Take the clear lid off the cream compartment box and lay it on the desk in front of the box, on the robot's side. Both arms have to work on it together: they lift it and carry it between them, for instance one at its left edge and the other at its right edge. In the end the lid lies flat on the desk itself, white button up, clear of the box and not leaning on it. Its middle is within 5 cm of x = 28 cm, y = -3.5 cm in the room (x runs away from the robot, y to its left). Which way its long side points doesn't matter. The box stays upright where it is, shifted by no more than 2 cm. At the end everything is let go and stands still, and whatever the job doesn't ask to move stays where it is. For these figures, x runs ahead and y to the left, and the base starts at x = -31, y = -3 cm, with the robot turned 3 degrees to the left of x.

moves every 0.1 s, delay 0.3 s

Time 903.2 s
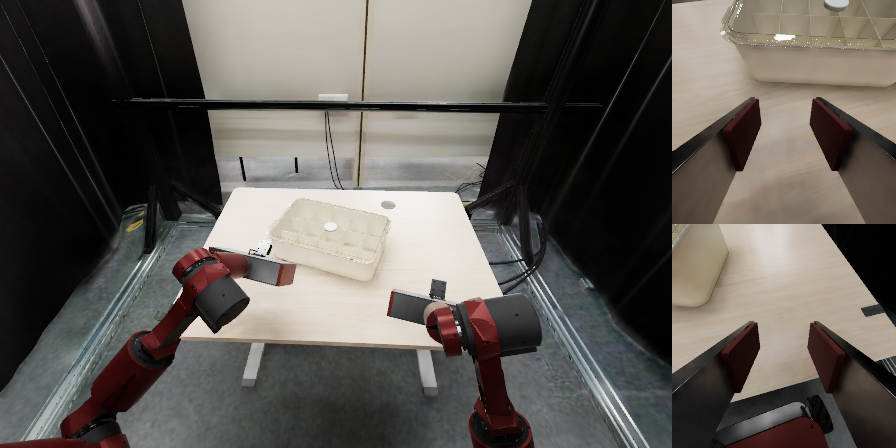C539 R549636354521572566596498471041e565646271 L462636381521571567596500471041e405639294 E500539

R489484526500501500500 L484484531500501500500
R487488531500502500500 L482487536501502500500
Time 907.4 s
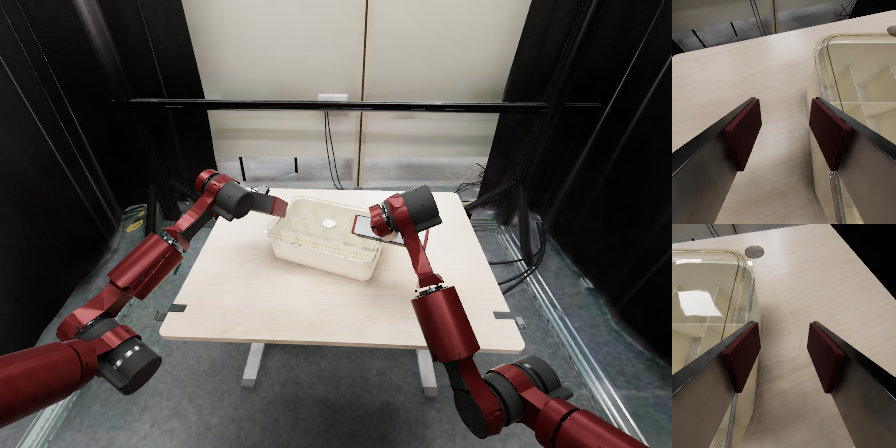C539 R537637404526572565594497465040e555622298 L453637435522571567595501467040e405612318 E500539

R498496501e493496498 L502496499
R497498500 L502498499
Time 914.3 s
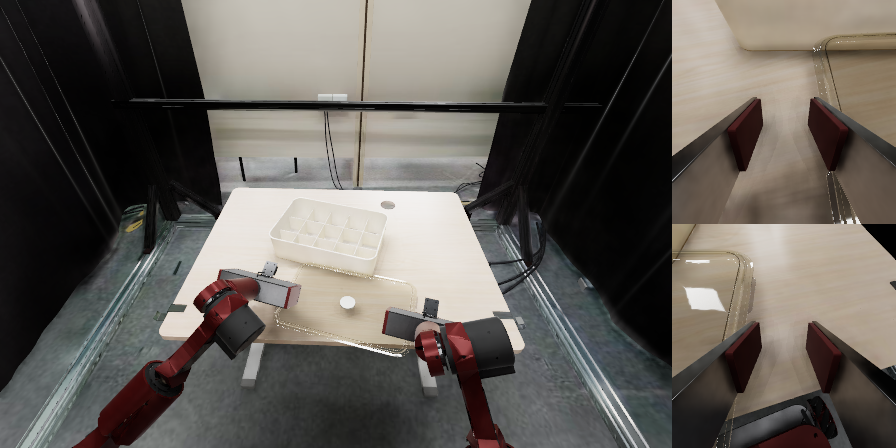C539 R549654354524572565595496470038e564651254 L464654379517571569596503473038e407648282 E500539

R497499501 L504500498
R497499501 L505500498
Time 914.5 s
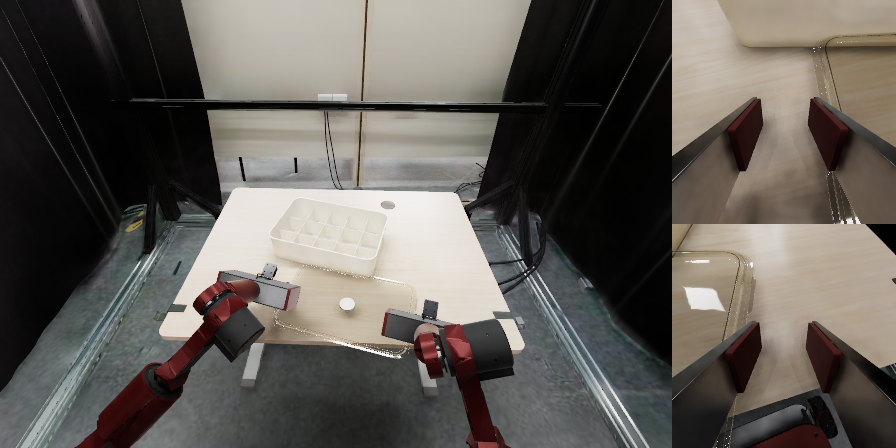C539 R549654353524572565595496470038e564651254 L463655379517571569596503473038e407648281 E500539

R496499500 L505500499
R496499500 L504500499
R497499501 L504500498
R497498501 L504500498
R496498501 L505500498
R496499500 L505500498
R497499500 L504500499
R497499501 L504500499
R496499501 L505500498
R496499500 L505500498
R500499499 L500499500
R504498499 L497499501
R506498498 L495500501
R508499497 L493500502
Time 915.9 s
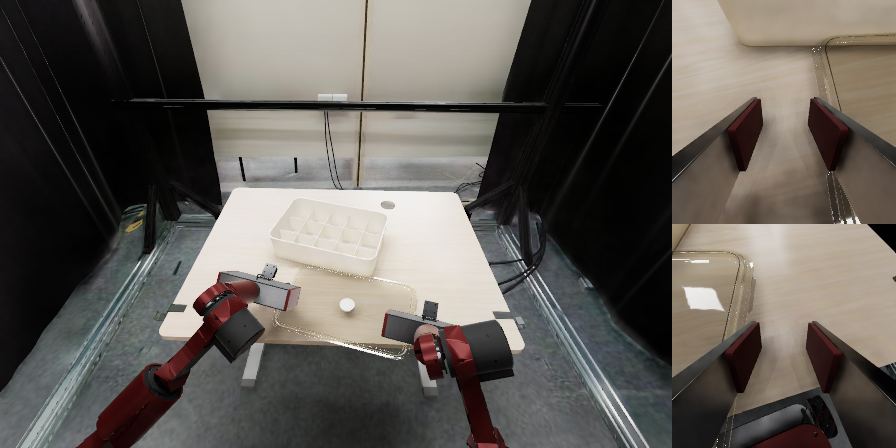C539 R549655353524572565595496470038e564651253 L463655379518571568596503473038e406648281 E500539

R509499497 L491498503
R510498497 L490497503
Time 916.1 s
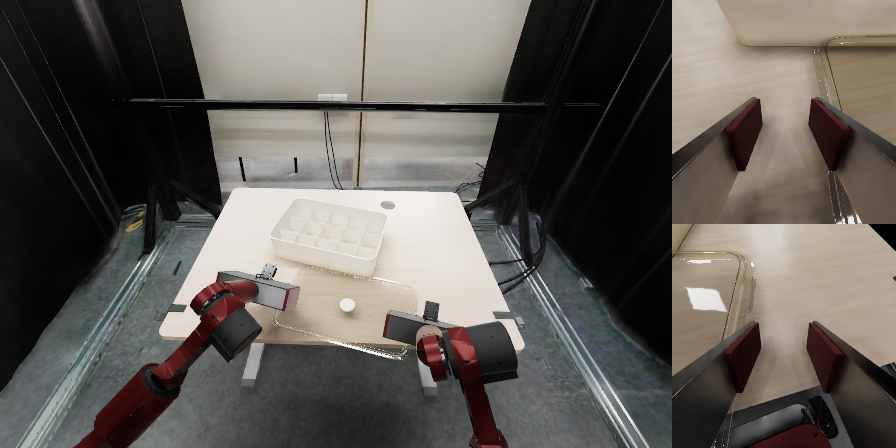C539 R549654353522572566596497471040e565652253 L463655379519571568596502472039e406648281 E500539

R509494496 L491494501
R507491496 L492491500
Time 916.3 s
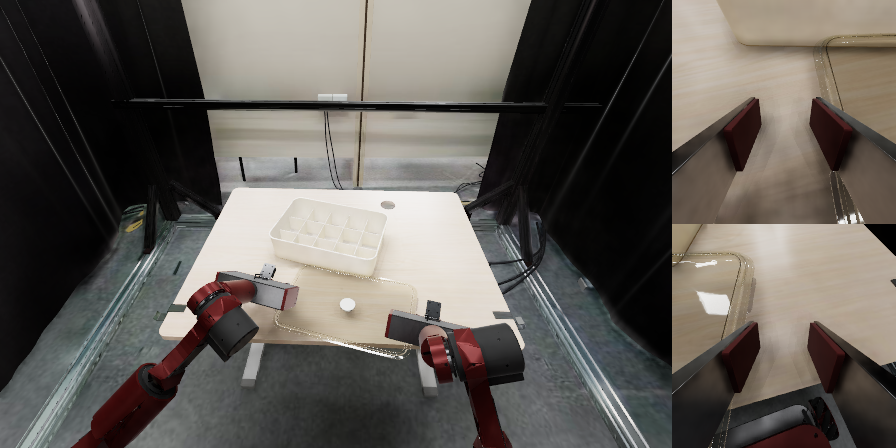C539 R550653352521571567596499471041e566652253 L463655379521571568596500471041e404648281 E500539

R507482494 L491482499
R508475492 L489475498
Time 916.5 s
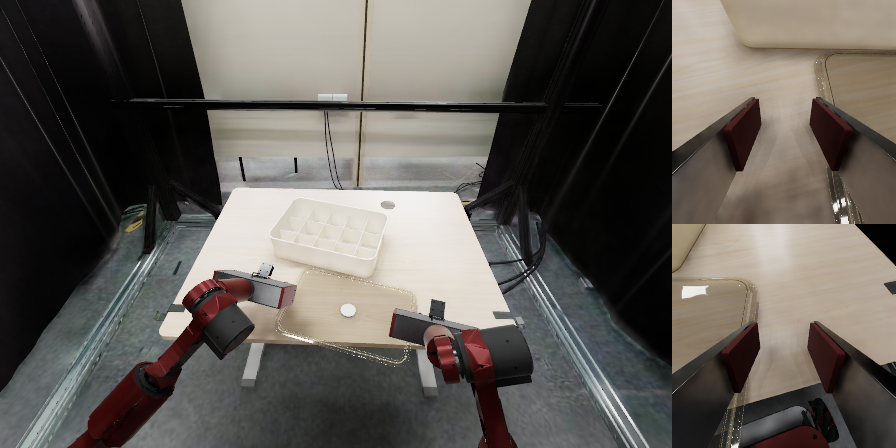C539 R551652352521571567596499471041e566652253 L462654379521570568596499471041e404648281 E500539

R509471491 L487471498
R509470491 L487470498
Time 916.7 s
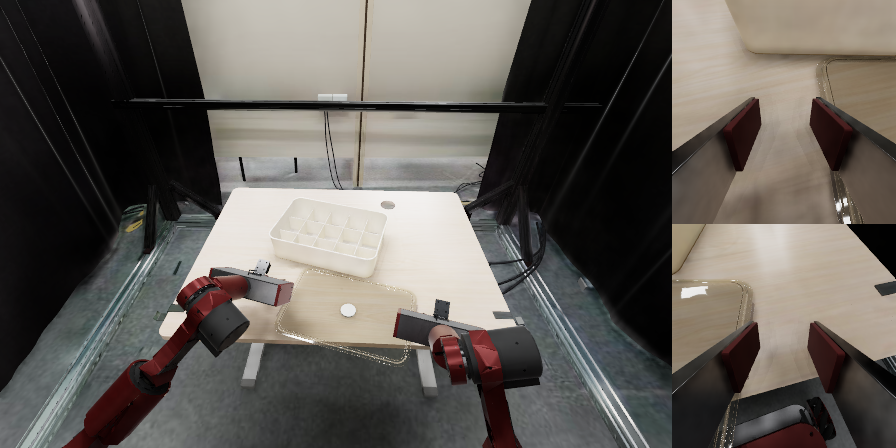C539 R554649350521572566596498471041e566652254 L460650379521570568596499471041e403647283 E500539

R506477494 L491477499
R504485496 L494485499
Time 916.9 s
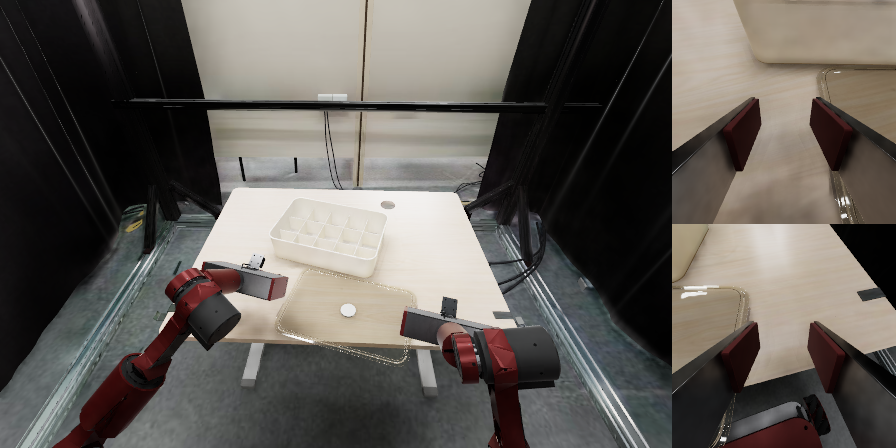C539 R555645349521572566596498471041e565651255 L458646378521570568596499471041e402646285 E500539

R502493498 L497494499
R500498500 L499498500
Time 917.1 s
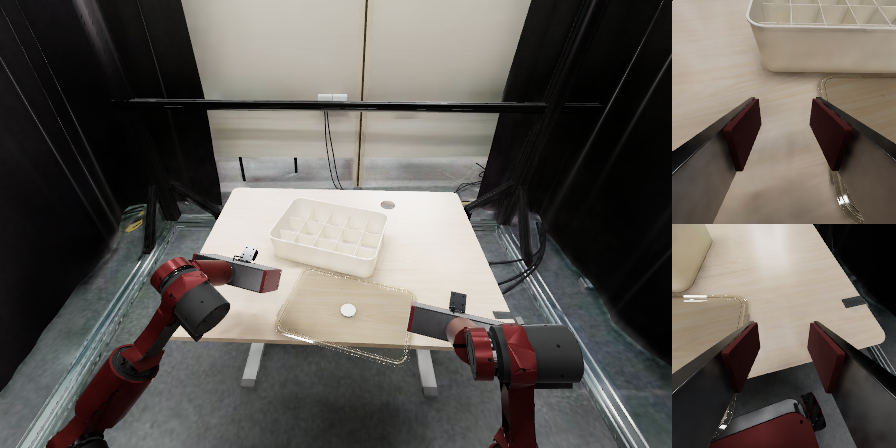C539 R557638347521572567596498471041e563650258 L455639378521570568596499471041e402644288 E500539

R500499500
hold
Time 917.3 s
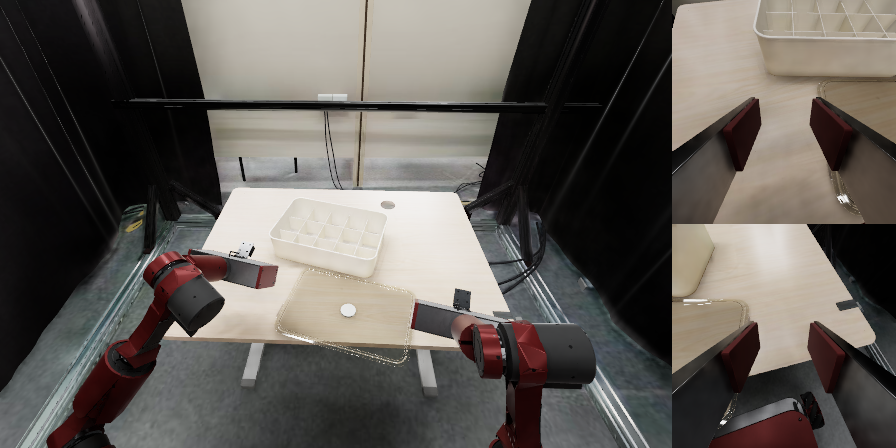C539 R557636346521572567596498471041e563649259 L454637378521570568596499471041e402643289 E500539

hold
hold
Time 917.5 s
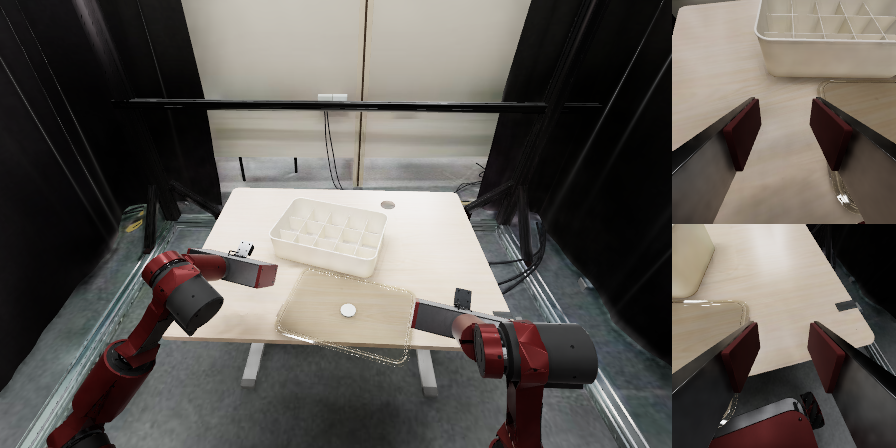C539 R557636346521572567596498471041e562649259 L454637378521570568596499471041e402643289 E500539

hold
hold
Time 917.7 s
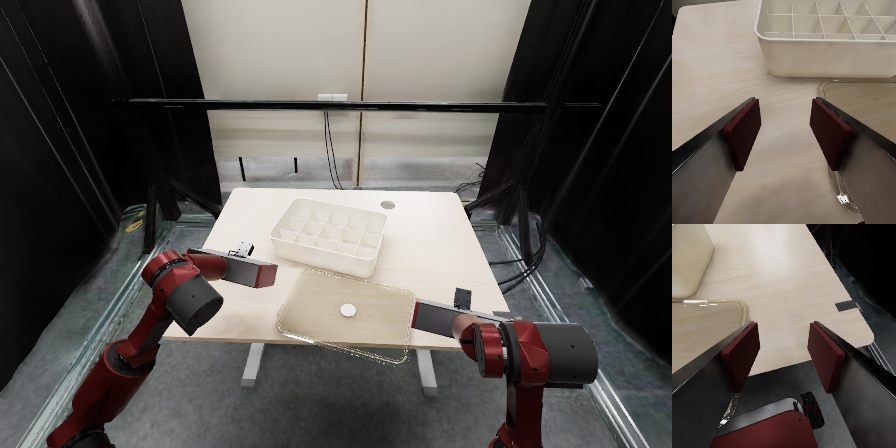C539 R557636346521572567596498471041e562649259 L454637378521570568596499471041e402643289 E500539

hold
hold
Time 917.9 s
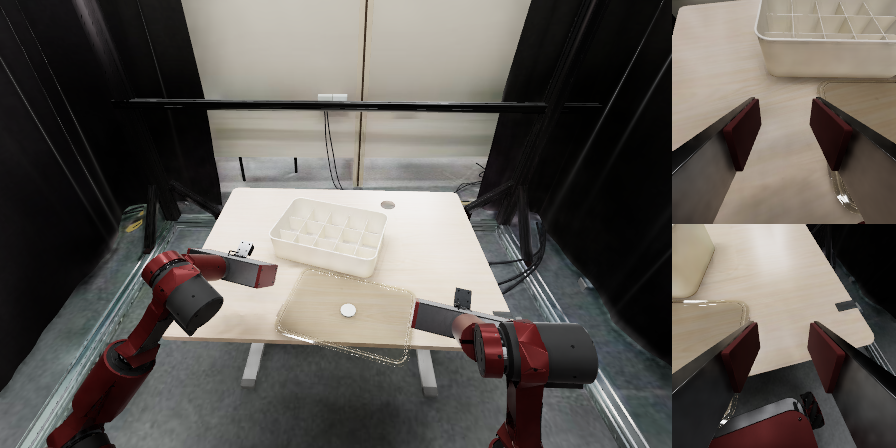C539 R557636346521572567596498471041e562649259 L454637378521570568596499471041e402643289 E500539

hold
hold
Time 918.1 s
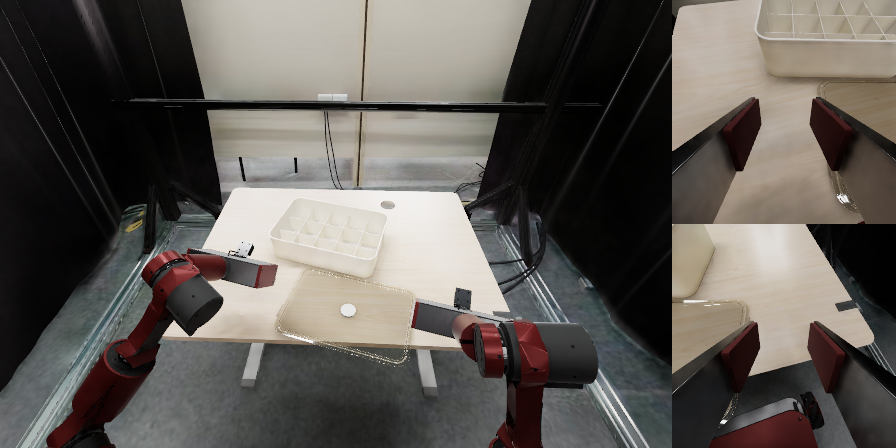C539 R557636346521572567596498471041e562649259 L454637378521570568596499471041e402643289 E500539

hold
hold
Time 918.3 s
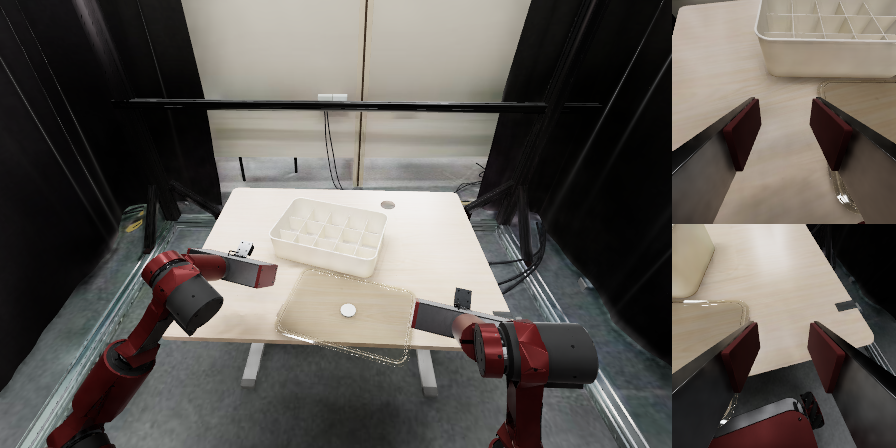C539 R557636346521572567596498471041e562649259 L454637378521570568596499471041e402643289 E500539

done
